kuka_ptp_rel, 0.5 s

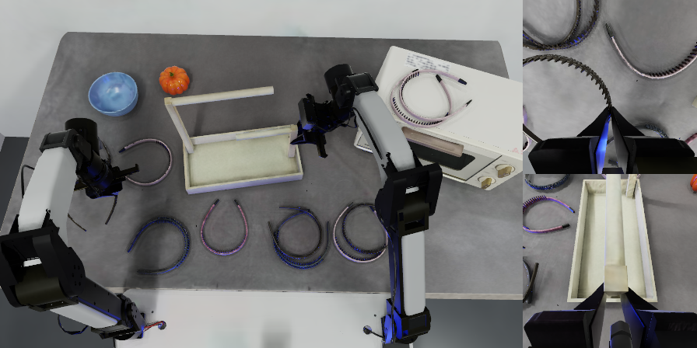R joints 15 135 124 -72 -40 -80, 438 -72 95, -10 64 -76, 99 14 -1, 15. L joints 12 98 74 -65 0 -7, 299 366 77, -1 0 -100, 32 -95 -1, 3. Camera 4 0 929, 38 1 -93, 1 -100 -1

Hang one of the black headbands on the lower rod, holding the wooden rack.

R: GRIP(0.0)
L: PTP_REL {A1 -7.60, A2 -12.04, A3 -9.22, A4 10.02, A5 8.15, A6 3.46}
L: GRIP(0.0)
